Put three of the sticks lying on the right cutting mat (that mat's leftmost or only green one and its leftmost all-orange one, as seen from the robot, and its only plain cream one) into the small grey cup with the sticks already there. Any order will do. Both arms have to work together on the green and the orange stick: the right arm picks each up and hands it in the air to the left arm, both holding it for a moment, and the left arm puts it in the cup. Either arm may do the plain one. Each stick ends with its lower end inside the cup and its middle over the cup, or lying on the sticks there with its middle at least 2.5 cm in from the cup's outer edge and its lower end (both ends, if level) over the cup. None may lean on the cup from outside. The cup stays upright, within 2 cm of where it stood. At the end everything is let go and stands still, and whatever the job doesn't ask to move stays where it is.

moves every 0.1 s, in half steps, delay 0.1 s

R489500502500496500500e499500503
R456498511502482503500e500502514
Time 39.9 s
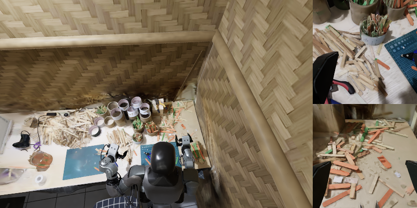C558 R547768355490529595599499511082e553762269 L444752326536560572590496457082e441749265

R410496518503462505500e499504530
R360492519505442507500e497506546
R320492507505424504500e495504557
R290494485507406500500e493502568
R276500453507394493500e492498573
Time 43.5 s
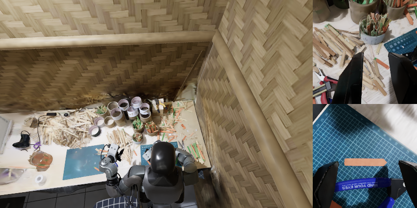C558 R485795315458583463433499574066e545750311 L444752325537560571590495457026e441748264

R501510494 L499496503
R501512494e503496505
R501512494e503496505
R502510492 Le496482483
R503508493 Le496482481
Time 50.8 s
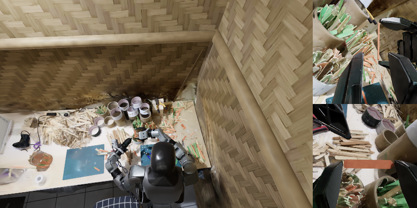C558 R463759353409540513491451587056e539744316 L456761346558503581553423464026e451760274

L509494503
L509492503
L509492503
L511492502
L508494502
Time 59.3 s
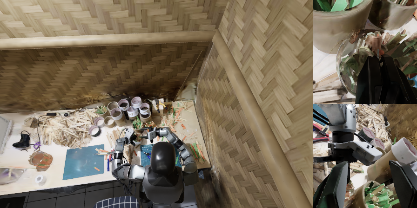C558 R473749350403526505488441580044e549746314 L464788359561561550573482434001e441752291

L504504499
L504502499
L504500499
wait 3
L502500499502500499518
L502500499502500499518
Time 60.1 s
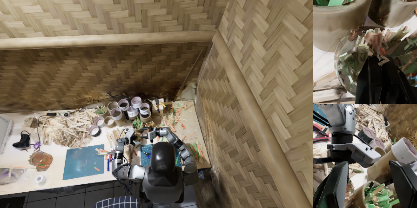C558 R473749350403526505488441580044e549746314 L464789359561562550572482433005e441752292

L500500500500500500512
hold
hold
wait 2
L498492501
L500484500
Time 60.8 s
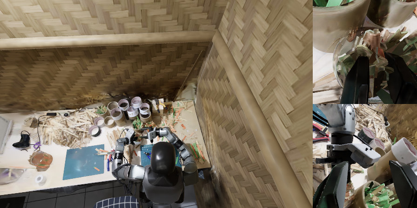C558 R473749350403526505488441580044e549746314 L464789359561562549572482433017e441752292

L500464500
L503450501
L500428493502498492508
L499414484503494483508
L492408467505492479505
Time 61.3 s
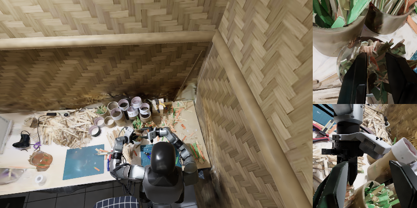C558 R473749350403526505488441580044e549746314 L464777358562560551573480434024e438749290

L488408455504492478500
L486412444505492479500
L484416438507494478500
L489444459505496487500
L496468483504498492500
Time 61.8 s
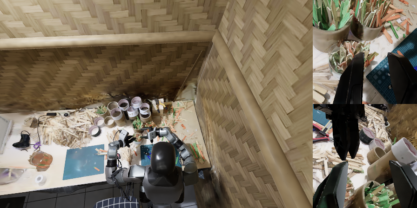C558 R473749350403526505488441580044e549746314 L460761347566550556573472438025e436746281

L501488497
L501498497
hold
hold
hold
hold
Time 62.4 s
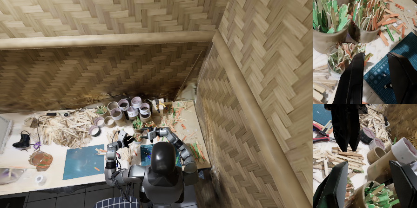C558 R473749350403526505488441580044e550746315 L461760347567549556573472438025e435746280

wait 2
R503510491504494495500e506498501
R519538468511480480500e521492502
R545578435519458460500e542484505
R579612407520440445500e561474504
R615632389516428435500e569466501
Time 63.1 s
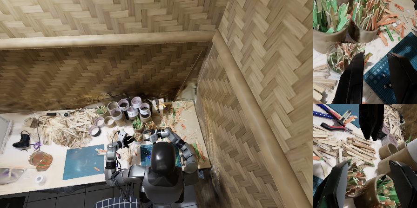C558 R484763340414550487455440567044e558743314 L461760347567549556573471438025e435746280

R649634382508426431500e571462497
R666614388499430435500e565462492
R654584406492444447500e552466491
R607550433491462465500e532476493
R554522465493482483500e515488497
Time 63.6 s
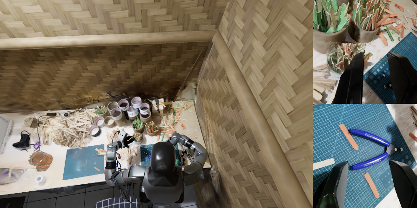C558 R513783322451577459415467540044e569737314 L461760347567549556573471438025e435746280

R515506487497494495500
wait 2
R502500503
R502500503
R502500503
R502500503
hold
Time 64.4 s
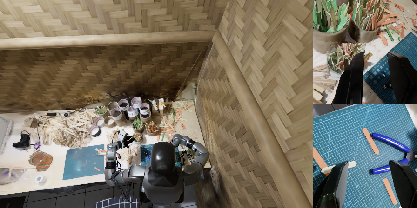C558 R515783320454577457413469538044e570735313 L461760347567549556573471438025e435746280

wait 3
R498498501e500500500
R491496501497508502500e502500499
R482490505493518507500e503498498
R468482507489528512500e507496495
R464478511486536515500e510496493
R460476516483546517500e513496491
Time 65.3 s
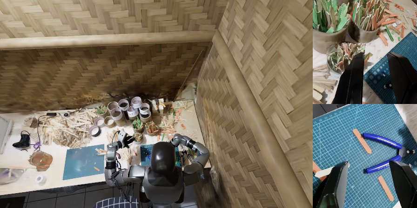C558 R512781322444573460421467551044e571735313 L461760347567549556573471438025e435746280

R460478520480554516500e515496490
R464480525477560516500e516496489
R472486529476564511500e518494487
R482494534476568507500e517494486
R496504532474570501500e519494485
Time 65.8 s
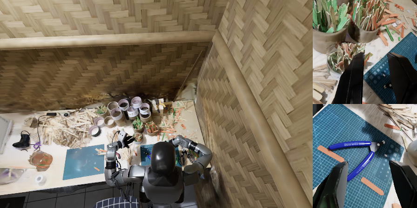C558 R505777328423561481455471585044e575733310 L461760347567549556573471438025e435746280

R510516529472570495500e519492485
R525530522474568487500e519492485
R540542512474564479500e517492486
R554550497473560472500e517492483
R565554482475554464500e517490483
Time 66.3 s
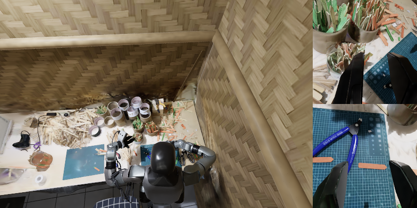C558 R511782333427568508502490600044e579731307 L461760347567549556573471438025e435746280

R575556468477546460500e516492484
R582554453478536457500e516490484
R585548446480528458500e513492484
R581540441483522458500e513492486
R577532439486516459500e511494488
